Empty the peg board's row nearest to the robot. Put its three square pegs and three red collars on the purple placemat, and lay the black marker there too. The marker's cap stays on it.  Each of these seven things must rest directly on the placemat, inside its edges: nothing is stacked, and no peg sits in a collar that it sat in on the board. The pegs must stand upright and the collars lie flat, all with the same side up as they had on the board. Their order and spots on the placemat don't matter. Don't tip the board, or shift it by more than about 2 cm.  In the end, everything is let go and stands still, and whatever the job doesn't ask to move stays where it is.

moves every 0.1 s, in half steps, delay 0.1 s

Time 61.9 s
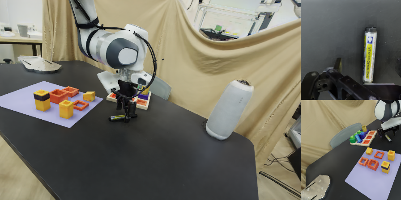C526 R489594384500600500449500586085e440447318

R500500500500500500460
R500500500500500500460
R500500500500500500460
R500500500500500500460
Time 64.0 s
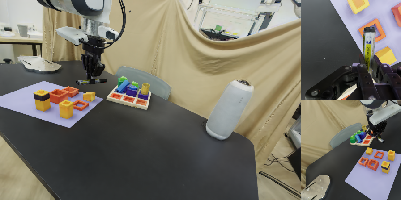C526 R449565392498600499424499564017e421428303

R349498537503454495490
R349500541505452496490
R348502543505452496490
R349518544505454496490
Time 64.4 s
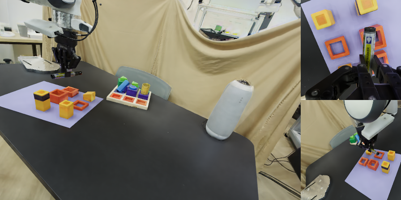C526 R423565396498600498411499545017e415427304

R352534548505454496490
R378576550505462496490
R401616554504468497490
R444636549504482497490
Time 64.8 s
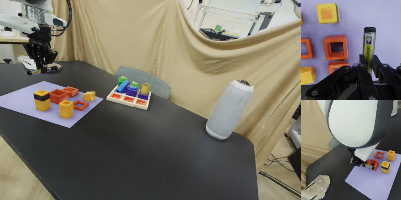C526 R400568398499600498403500524017e410429308

R475644546503492499490
R494618545
R504590543
R502562542506502497490
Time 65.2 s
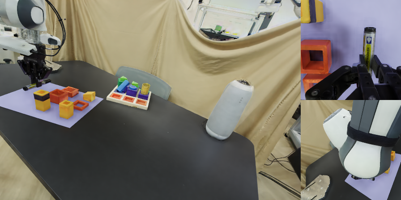C526 R395586399499600497401499517017e409438319

R500546538506502497490
R497530535506502497490
R497520535506502497490
R498516533506502497490
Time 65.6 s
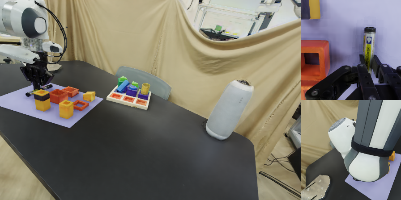C526 R395591400499600497401499516017e409442322

R499514531506502497490
R497514530506504497490
R498514529505504498490
R498514524
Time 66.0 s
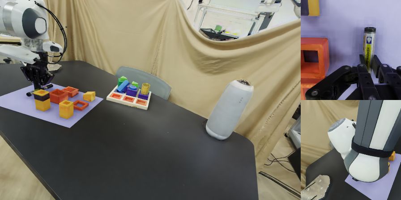C526 R395591401499600499401500516017e409442323

R498512517
R499508511
R500502504
hold
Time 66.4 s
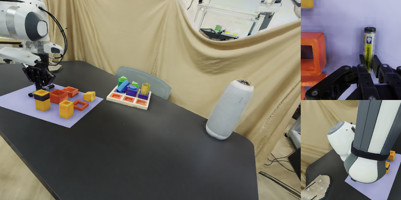C526 R395593404500600500402500518017e409444325

hold
hold
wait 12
R500498496498500499525
R500498496498500499525
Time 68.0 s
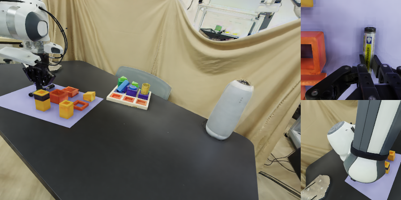C526 R395593404500600500402500518017e409445325

R502498496498500499524
R502498496498500499516
R501470498498500499506
R501442498
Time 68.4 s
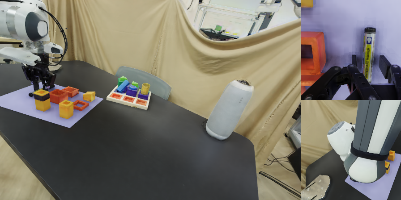C526 R395593404500600500402500518042e409443324

R506400506
R510368512
R510372515
R510388515
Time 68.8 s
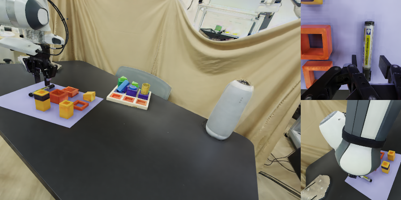C526 R397582406502600500402502518042e409439320

R504430509
R498466504499496506500
R493490501497496505500
R489500499497496505500
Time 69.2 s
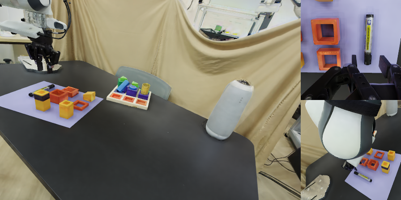C526 R399571408503600501402502519042e410434314

R489500499497496505500
R488500501497496505500
R490500502499496506500
R495500504
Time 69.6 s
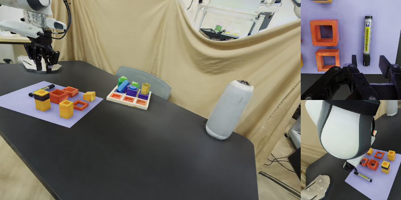C526 R398571407501600500402501518042e410434314

R500500504
R500500504
R500500504
R498500504
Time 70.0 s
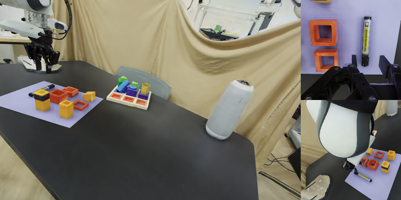C526 R398570407500600500401500517042e410434314

R498500504
R500502504
R500502504
hold
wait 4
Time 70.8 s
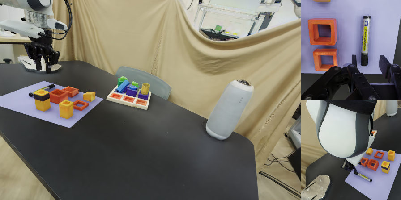C526 R398571408499600500401499517042e410434314

hold
hold
hold
hold
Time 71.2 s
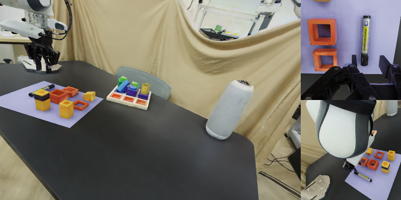C526 R398571408499600500401499517042e410434314

hold
hold
hold
hold
